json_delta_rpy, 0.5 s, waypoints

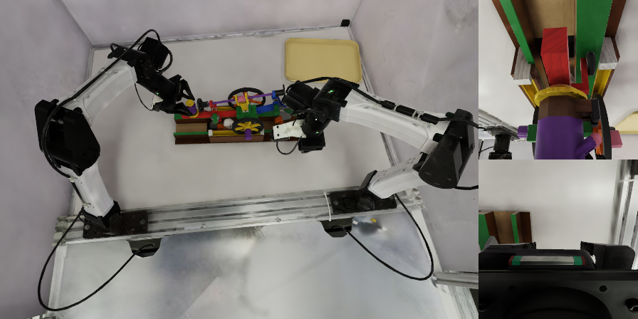R 174 -210 147, 3 4 -100, -100 5 -3, 58. L 332 129 157, -9 -55 -83, 99 -16 0, 54. Camera -145 5 885, 36 -2 -93, -9 -100 -2

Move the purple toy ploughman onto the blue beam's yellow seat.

{"right": {"grip": 0.62}, "left": {"position": {"x": 1.1, "y": -0.5, "z": -4.7}, "rotation": {"roll": 0.0, "pitch": -0.4, "yaw": 0.3}, "grip": 0.58}}
